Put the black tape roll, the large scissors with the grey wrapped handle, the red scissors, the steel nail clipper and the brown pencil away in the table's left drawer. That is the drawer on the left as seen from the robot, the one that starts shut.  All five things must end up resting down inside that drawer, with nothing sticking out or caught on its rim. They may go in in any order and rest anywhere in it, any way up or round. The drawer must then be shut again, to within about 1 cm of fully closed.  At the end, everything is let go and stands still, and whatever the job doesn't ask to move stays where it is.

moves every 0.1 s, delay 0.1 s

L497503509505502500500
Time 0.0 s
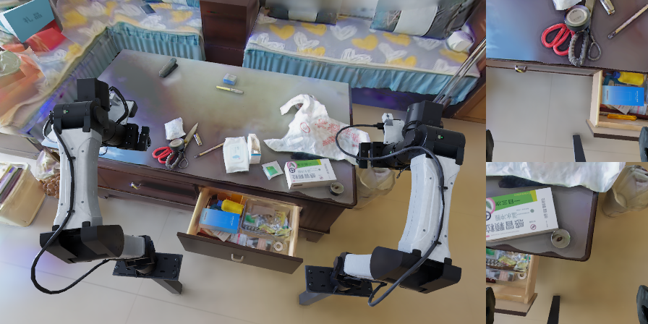C555 R601650362504588546600497497098 L426651373502588547600501493099

L494506518510504501500
L487522523516506501500
L481530526521507501500
L476539525524508501500
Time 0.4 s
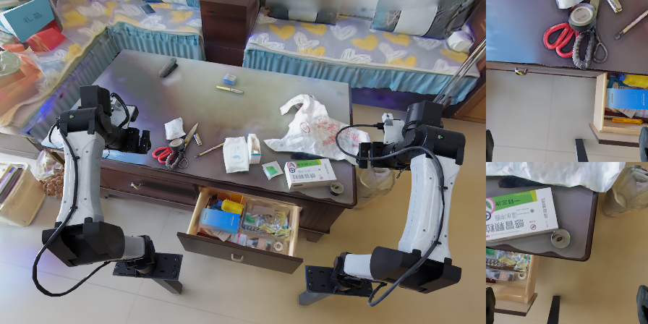C555 R601650362504588546600497497098 L421664375502587549600501493099

L474540529525509502500
L472541531526509503500
L471540532527509504500
L470538533528509505500
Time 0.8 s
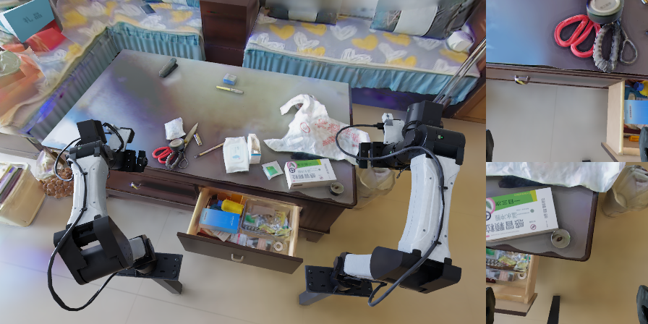C555 R601650362504588546600497497098 L412688378505581558600500492099

L469537534528509506500
L468540535526510506500
L467543533525509506500
L467543531525509506500
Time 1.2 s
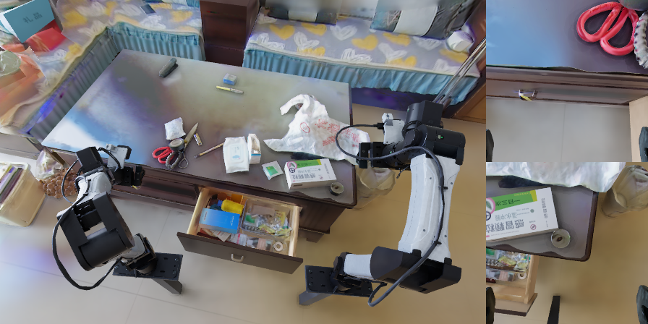C555 R601650362504588546600497497098 L403707381506574567600500490099

L467543530525509507500
L468544529524509506500
L469546527524509506500
L470548524522508505500
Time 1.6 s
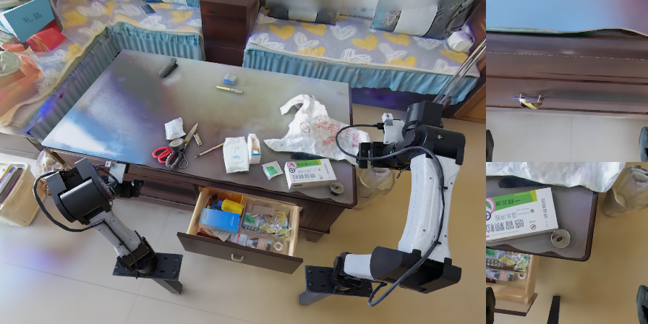C555 R601650362504588546600497497098 L395732384510567574599498488099

L470549524521508504500
L465548527522507504500
L464550527521506503500
L470549526517505502500
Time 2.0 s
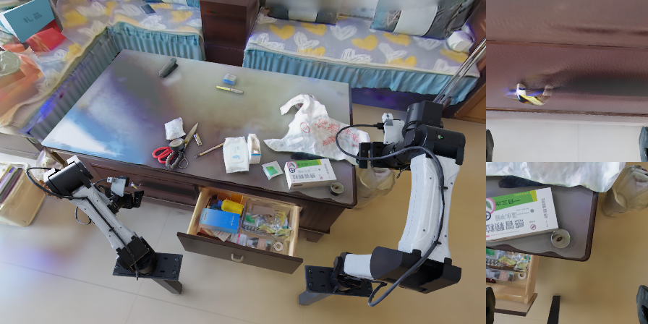C555 R601650362504588546600497497098 L387757387513559580599495487099

L477547526513504501500
L487536530510504501500
L494530530507503500500
L501518525505503499500
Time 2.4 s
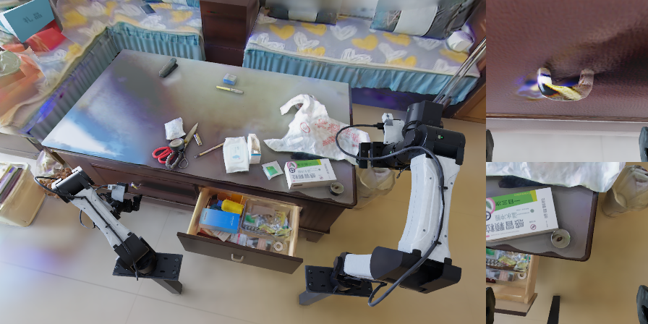C555 R601650362504588546600497497098 L378775394512552584599499486099

L507512522504504498500
L507506514503503498500
L504503508502502498500
L504502504502502498500
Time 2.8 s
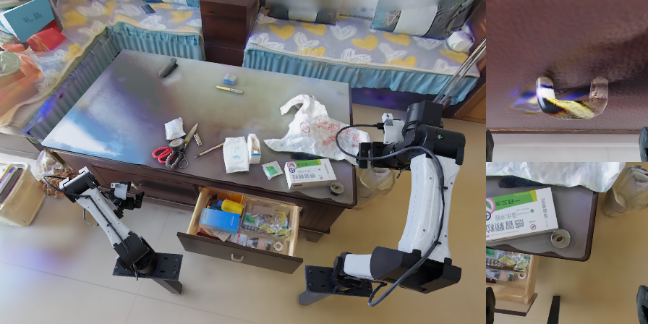C555 R601650362504588546600497497098 L378779399514550585599499484099

L504501504
L504501504
L504502504
L504501503
L505500502
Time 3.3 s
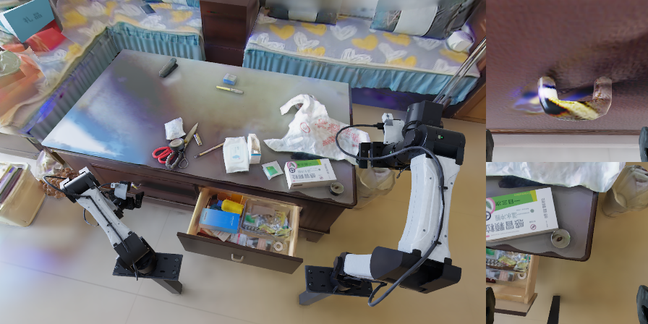C555 R601650362504588546600497497098 L378780399514550586599499484099

L505498502
L503498502
L501499501
hold
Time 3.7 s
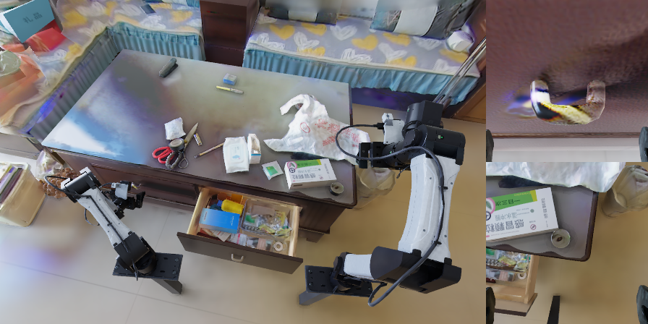C555 R601650363504588546600497497098 L379779400516548586598498483099

hold
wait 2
L500499502499499500500
L500498504
L502496509499498500493
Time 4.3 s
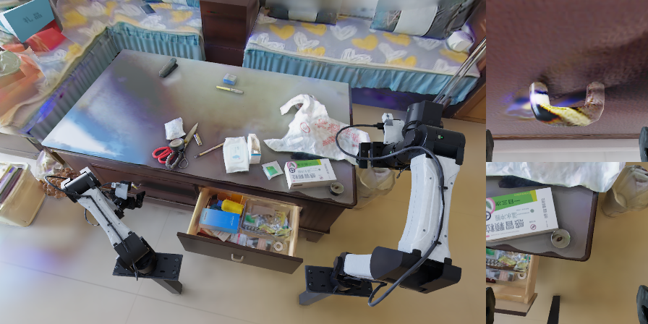C555 R601650363504588546600497497098 L379779400517548586598497482099

L503494514499498500493
L502494517499498501490
L497494518499497502493
L492494515500497503494
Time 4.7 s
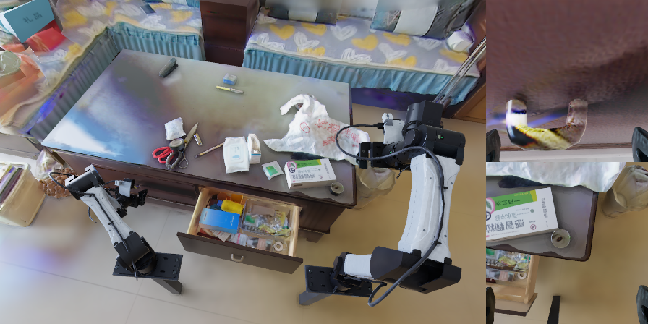C555 R601650363504588546600497497098 L383779403520548585598495480087

L490495512500497504500
L491496507500497503500
L492497505499496503500
L492498504499496503460
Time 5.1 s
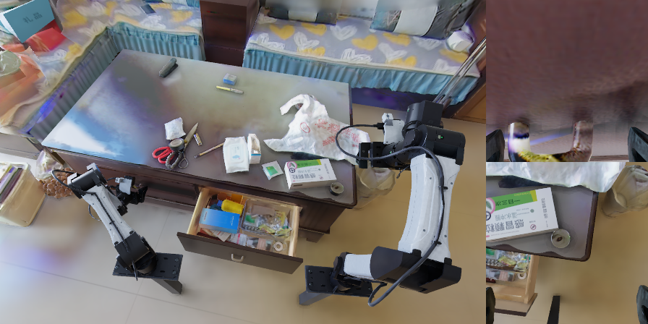C555 R601650363504588546600497497098 L383778406520547586598496480083

L492498503499497503460
L494498502499498502463
L500497501500500501474
L500497501500500501474
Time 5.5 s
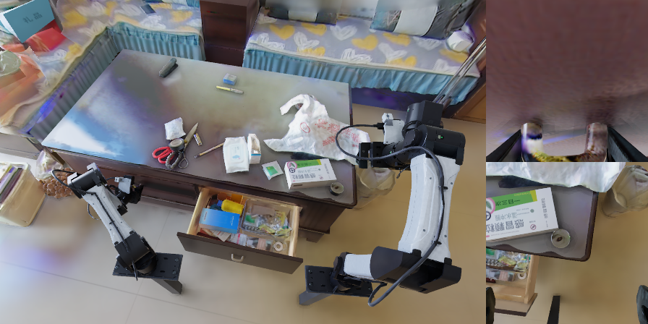C555 R601650363504588546600497497098 L381779407516548586599498483053

L500497501500500501474
L500496497
L500496492501502502490
L499497478500503502490
L499499464499504502490
L497499443497506503490
L496501423494507503490
L497501414492507503490
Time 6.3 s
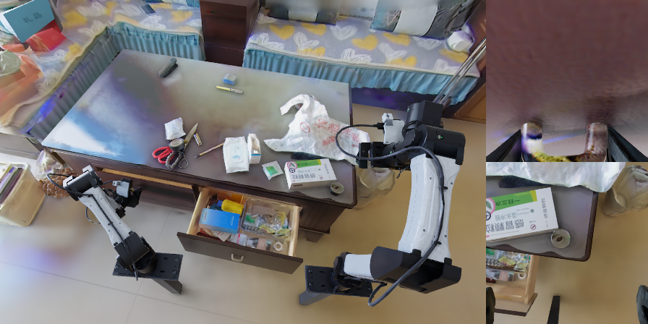C555 R601650363504588546600497497098 L380779399516549586599498483053

L499500413491508502490
L501500415491508502490
L503499416491508501490
L504497418491508501490
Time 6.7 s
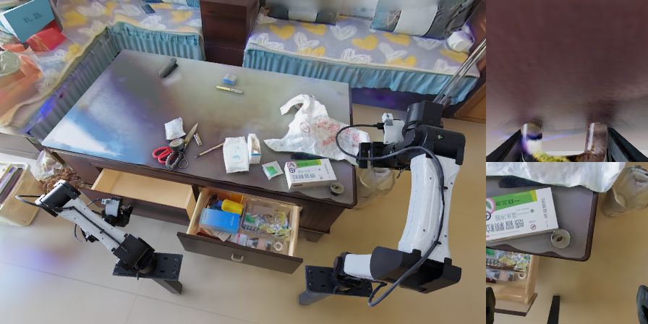C555 R601650363504588546600497497098 L375779375516553583598497482053

L504496418490507501490
L502495423490506501490
L501494427491505501490
L499494440492504501490
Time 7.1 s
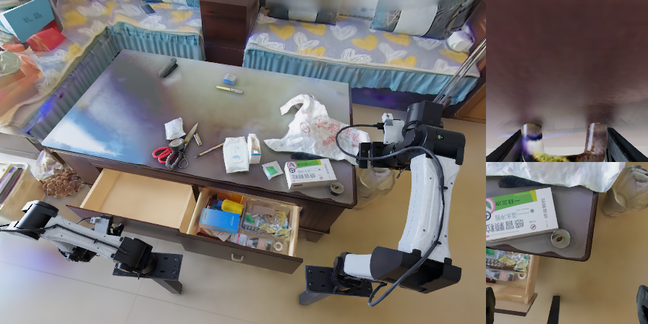C555 R601650363504588546600497497098 L371778354516557581598498482053

L499494451493503501490
L498495463494502501490
L497495471495501501490
L498495478495501501490
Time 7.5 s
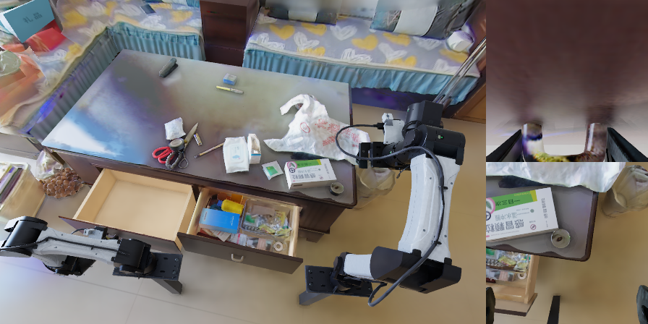C555 R601650363504588546600497497098 L369778343515559580599498483053

L499495482496501501490
L499495484496501501490
L499495484496501501490
L499495485496501501490
L499495485496501501490
L499495485496501501490
L499495485496501501490
L499495485496501501523
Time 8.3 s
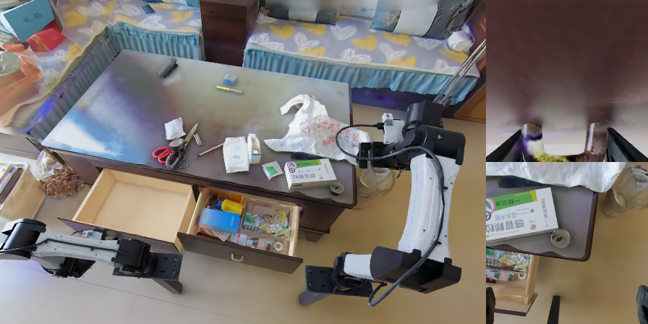C555 R601650363504588546600497497098 L368778342515559579599498483053

L499495485496501501523
L499495485496501500518
L502493493497501498500
L505492500499502496500
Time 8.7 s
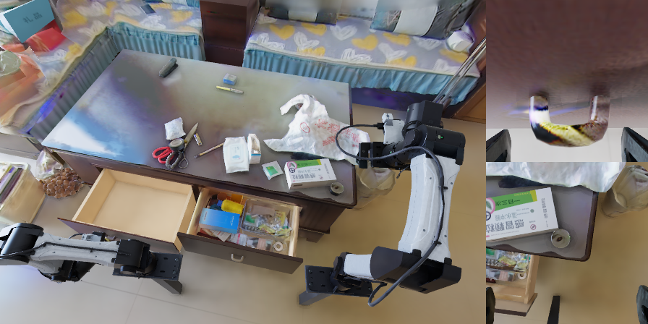C555 R601650363504588546600497497098 L367779338512562578599502483075

L507494502500501495500
L510491501500501494500
L510487500500500494500
L507475498499499495500
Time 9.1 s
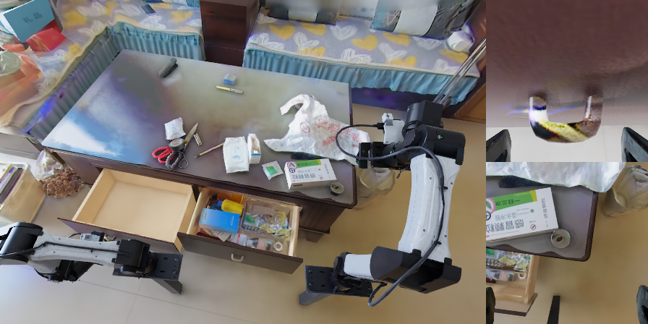C555 R601650363504588546600497497098 L367777337514562577598499482075

L508466496497498494500
L509450496489497494500
L511438497481496494500
L515429503477496495500
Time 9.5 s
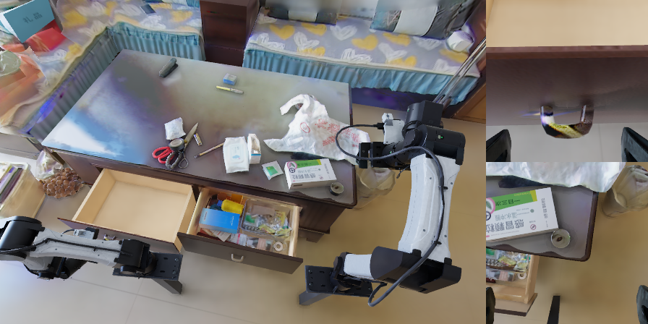C555 R601650363504588546600497497098 L367764336514567573598499482075

L518428511477498497500
L535440522482502497500
L551453528486505496500
L563465531487507494500
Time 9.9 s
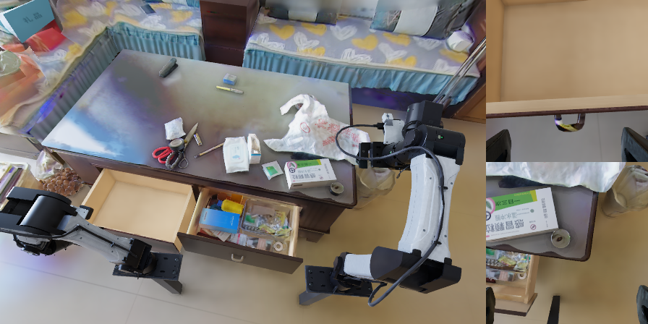C555 R601650363504588546600497497098 L370737342510580559597504477075

L564470532487507495500
L561470532487507497500
L559470532487506498500
L556471532488505499500
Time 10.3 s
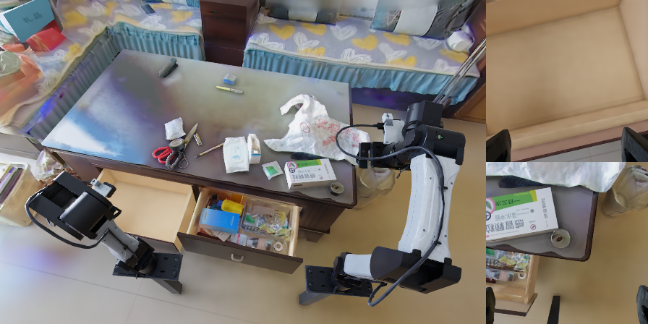C555 R601650363504588546600497497098 L390724355518586548592503460075

L553471533488505501500
L548471540490504503500
L545470548493505506500
L547477552495504506493
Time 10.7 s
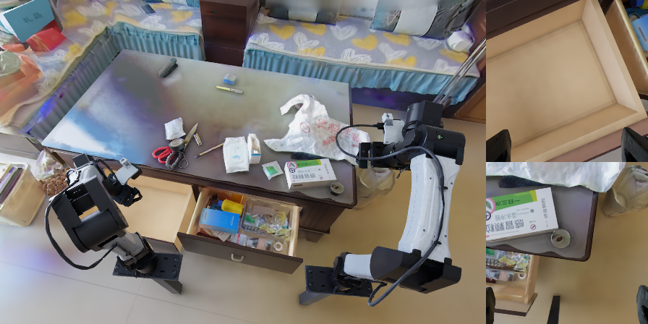C555 R601650363504588546600497497098 L410714366523591535583501444075

L550484554495503506493
L552495554494502504490
L553504554493503504494
L554507553492503504491
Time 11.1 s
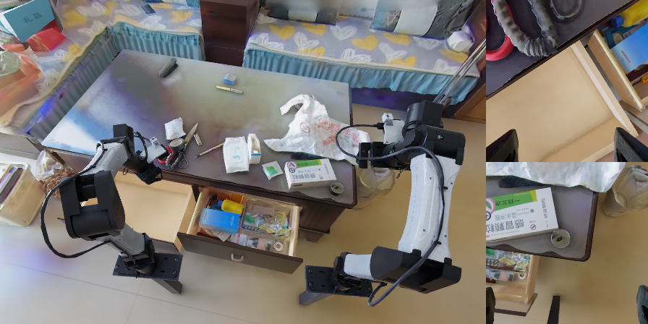C555 R601650363504588546600497497098 L430707382522594528573503432064

L555507553493504505494
L556506553493505505491
L557508551493506505494
L556509550493506505491
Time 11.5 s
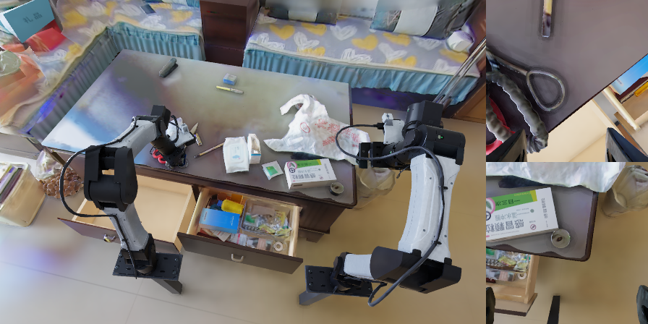C555 R601650363504588546600497497098 L450707398521596518564501423052

L555510548494506504494
L544511541497503503495
L533511535499501502500
L517513520
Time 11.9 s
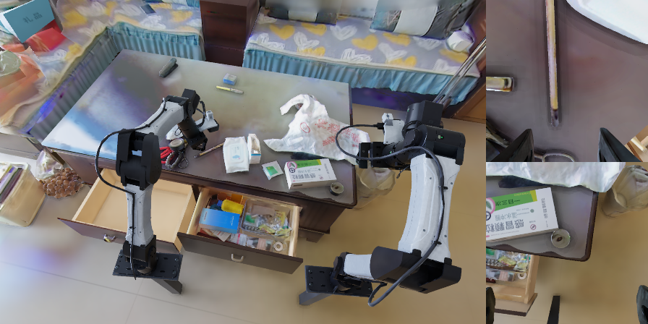C555 R601650363504588546600497497098 L468706413520597514555500416044

L508514513499497502500
L504515507498497501500
L504515508499497501500
L505515510
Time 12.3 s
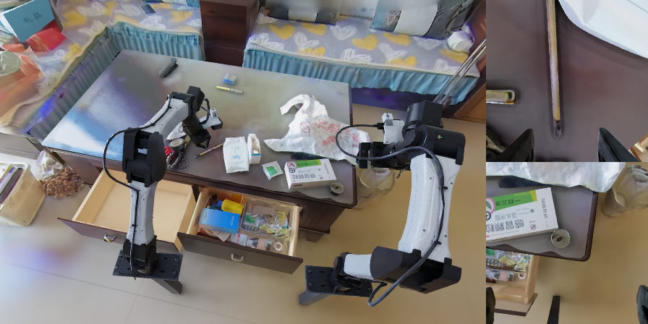C555 R601650363504588546600497497098 L469706415519597512554500416043

L505515511
L505513510
L505507509
L504500508504499499500
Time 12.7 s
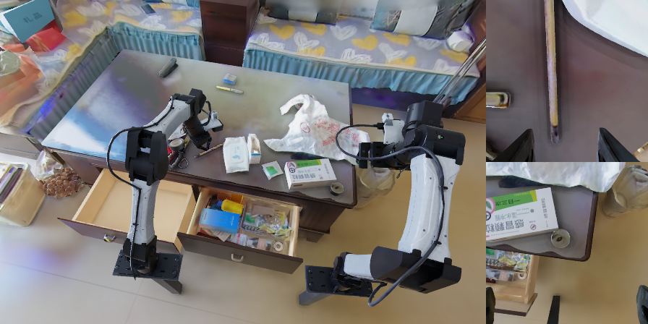C555 R601650363504588546600497497098 L470710415518598509556497417043

L503497508504500499500
L501497506503500499500
L500498503
L500498501
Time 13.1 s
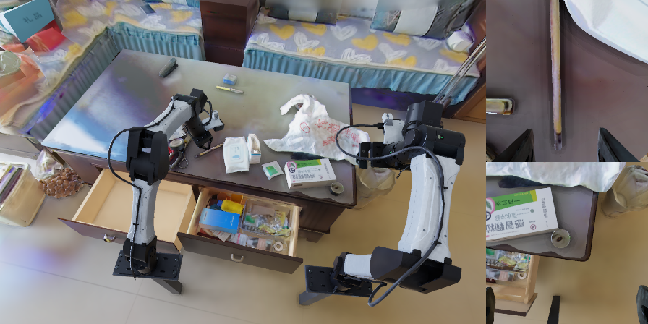C555 R601650363504588546600497497098 L470710417518598512557499418043

hold
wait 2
L503503503
L506507507501500500500
L512517514
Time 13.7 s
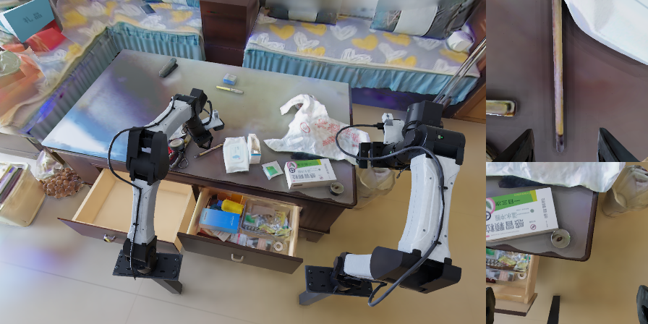C555 R601650363504588546600497497098 L471710417519597513557500418043

L517529519501500500500
L515538516
L509540511
L503533506
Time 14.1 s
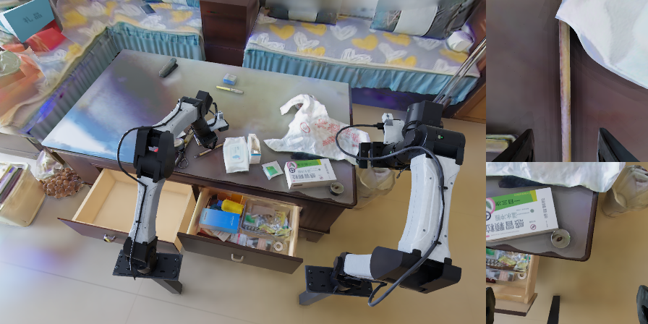C555 R601650363504588546600497497098 L475717422519597514556501417043

L500529501
L498528495497500501500
L497526492496500502500
L498519494496500501500
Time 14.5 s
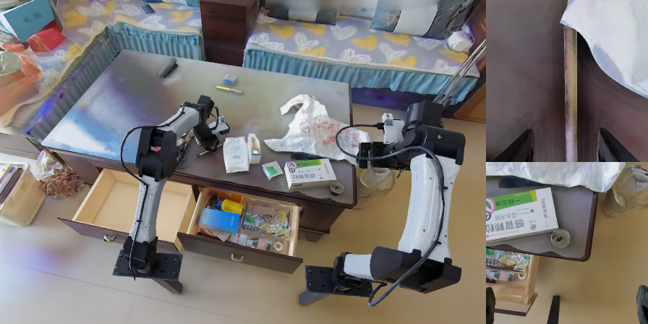C555 R601650363504588546600497497098 L476722424519597516556502417043

L498517493496500501500
L497517493496500501500
L497516493496500501500
L497516492496500501500
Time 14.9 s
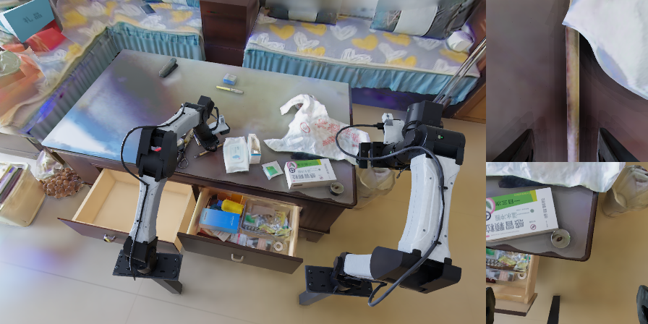C555 R601650363504588546600497497098 L476723424520597516556502417043

L497517492495500502500
L498515492496500501500
L498510495497500501500
L498508495
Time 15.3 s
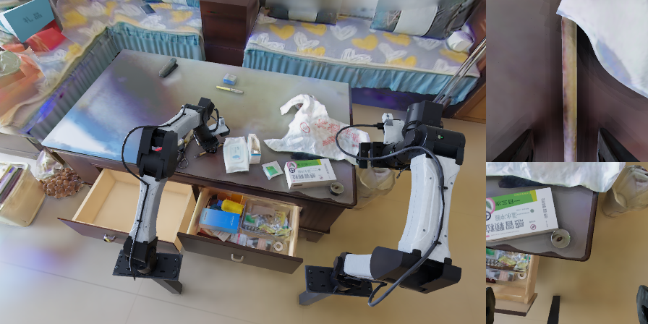C555 R601650363504588546600497497098 L476725423519597514556501417043

L498508495
L498508495498500501460
L498508495498500501460
L498508495497500501481
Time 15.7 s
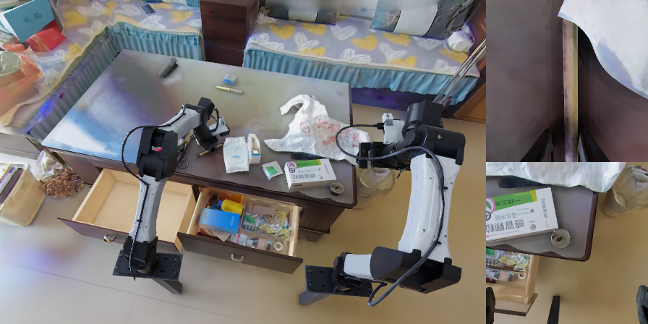C555 R601650363504588546600497497098 L476725423519597515556502417014

L498508494497500501494
L498508494497500501494
L498508495497500501494
L496506493495500502494
L495505492494500502494
L492495493493500502494
L490486493492500503494
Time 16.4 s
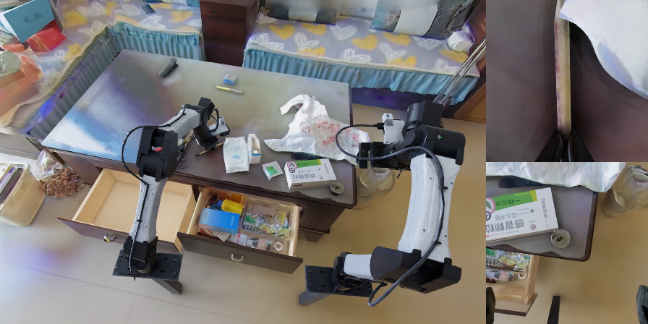C555 R601650363504588546600497497098 L476725423519597514556501417007

L490464499497502502494
L491443506503503501494
L472442498513506502494
L452450487520509504494
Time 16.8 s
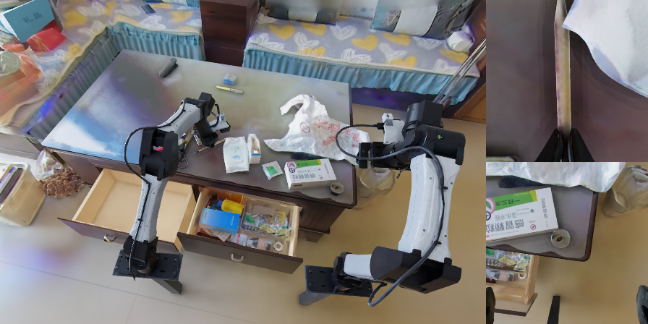C555 R601650363504588546600497497098 L475719424518597513555501416007

L434463464519510506494
L431460466523512506494
L435462470526513505494
L437466469526514505494
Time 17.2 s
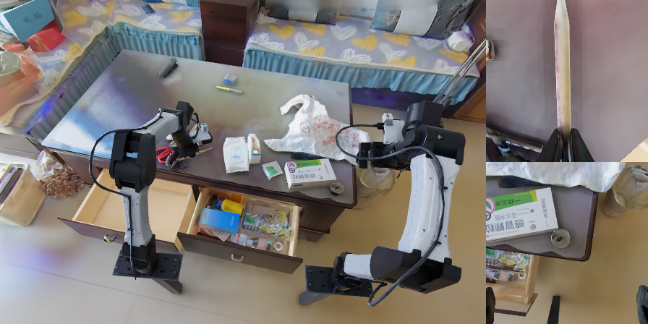C555 R601650363504588546600497497098 L455716406514598515549507413007

L438470468525515506494
L438472468524516506494
L440473467524517506494
L443474466524518505494
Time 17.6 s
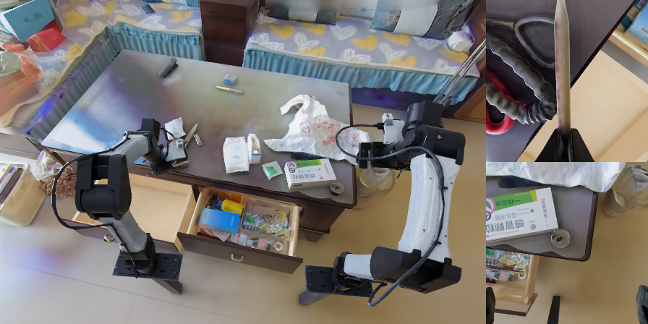C555 R601650363504588546600497497098 L433714388510596527541521411007

L442475469526518507494
L440475473528517509494
L444494488527513511494
L449513501526509512494
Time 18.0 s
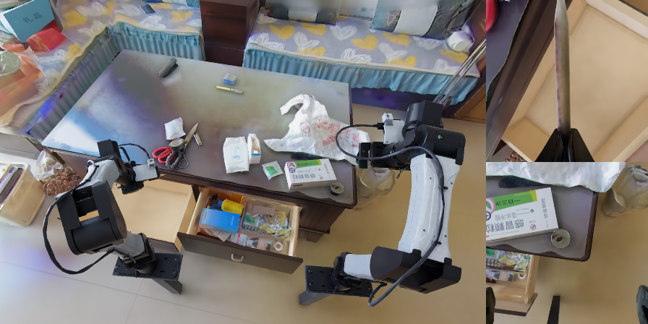C555 R601650363504588546600497497098 L411714373508591541535536414007

L469533519521507510494
L481543533518504508494
L489547542516503506494
L492546546517503506494
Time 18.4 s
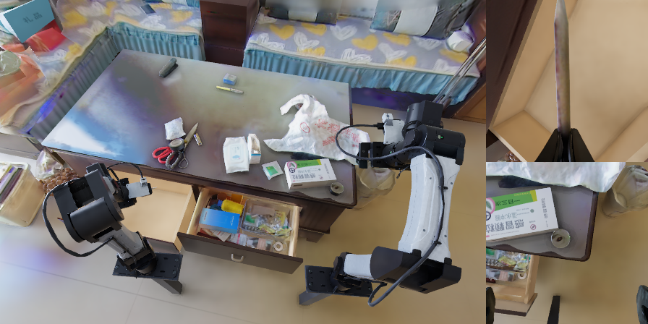C555 R601650363504588546600497497098 L404733370506588546533542415007

L494546546516502506494
L495548544515501505494
L494548541513500504494
L492548540512499504494
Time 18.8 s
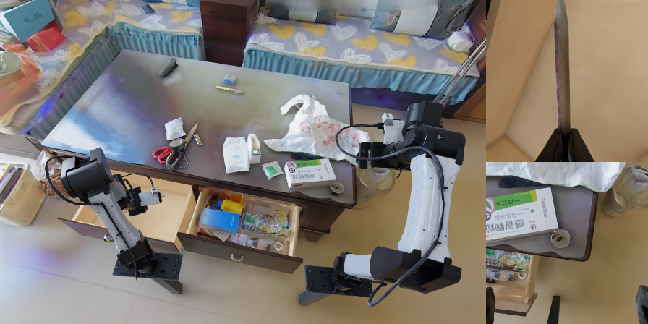C555 R601650363504588546600497497098 L407758373509589546531541414007

L489547544513499505494
L488548544512499505494
L490549540510499504494
L492550536508499503494
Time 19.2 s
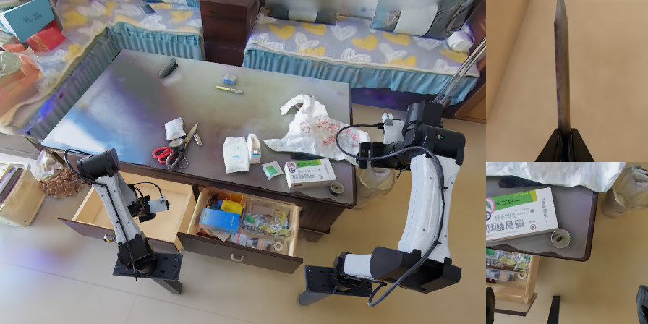C555 R601650363504588546600497497098 L409781377510589545531541414007

L493538532507499503494
L494528526506500502494
L494513523506500502494
L493506521506500502494
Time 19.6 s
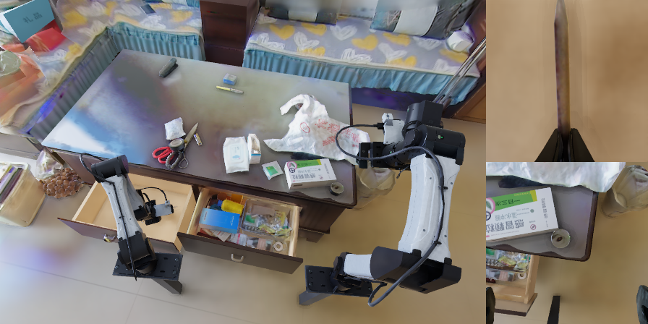C555 R601650363504588546600497497098 L409797380510588546530541414007

L495499519506500502494
L495496518505500502494
L495494518505499502494
L494493518505499501494
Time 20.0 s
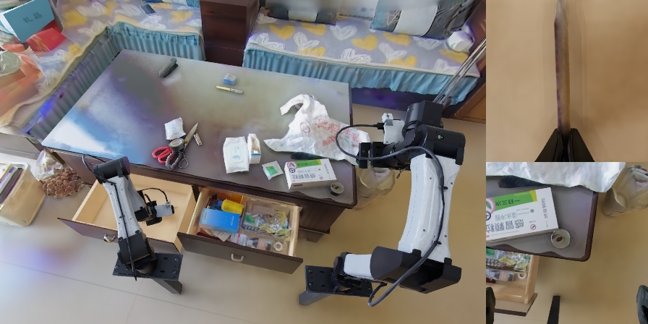C555 R601650363504588546600497497098 L409799381509588546530542414007

L494493517505499501494
L494494517505500501494
L495494514504500501494
L497495510503500501494
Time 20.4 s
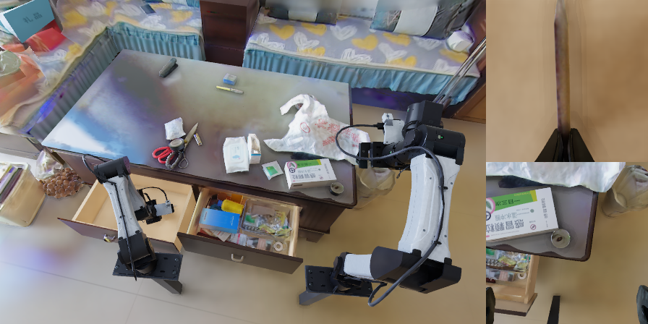C555 R601650363504588546600497497098 L408799383508587548530544415007

L499496506
L499496505
L499496504
L499496504
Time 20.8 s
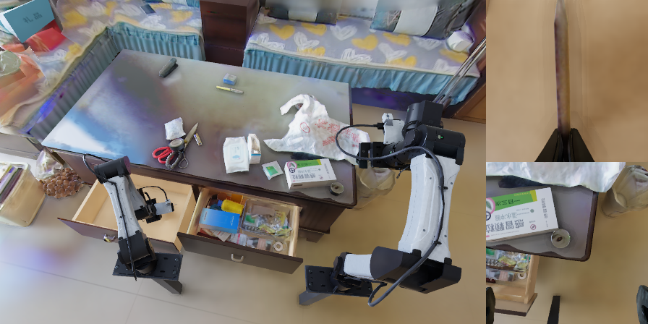C555 R601650363504588546600497497098 L408799384508587549530545416007

L499497504
L499497503
L498497503
L498497503
L498497503
L498497503
L499497503
L499498503
L499499501
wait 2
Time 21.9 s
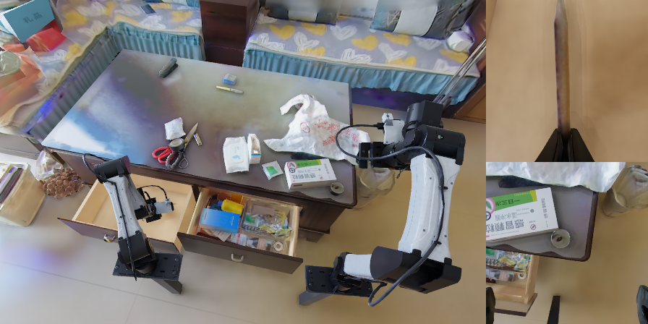C555 R601650363504588546600497497098 L408798385508586550530545416007

L500500500500500500518
L500500500500500500518
L500500500500500500514
hold
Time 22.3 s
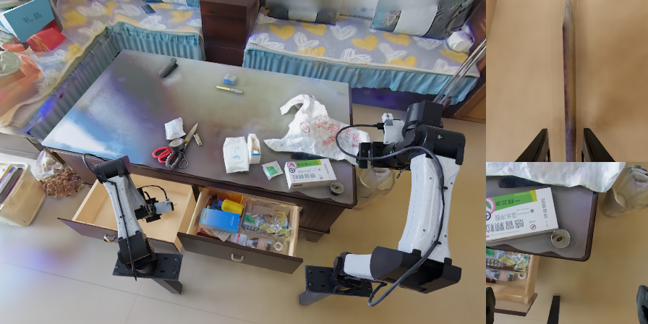C555 R601650363504588546600497497098 L408798385508586550530545416024

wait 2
L500496497
L500493494
L501478487499501499500
L502465480497501498500
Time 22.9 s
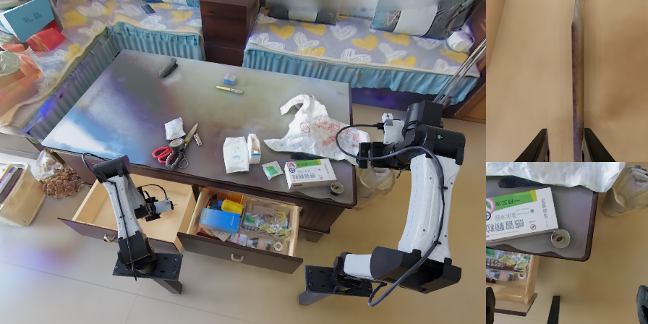C555 R601650363504588546600497497098 L407796386507586551530547417024

L505449475495502497500
L505441472493501496500
L508438468492502494500
L511440463489502493500
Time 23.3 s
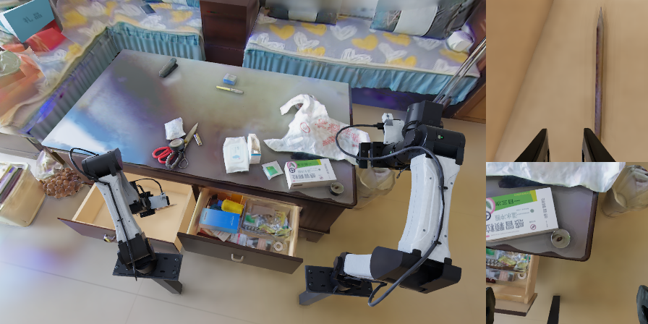C555 R601650363504588546600497497098 L406776384506585552529549418024

L514443456487503491500
L517443452486503490500
L518442449486503490500
L520443446485503489500
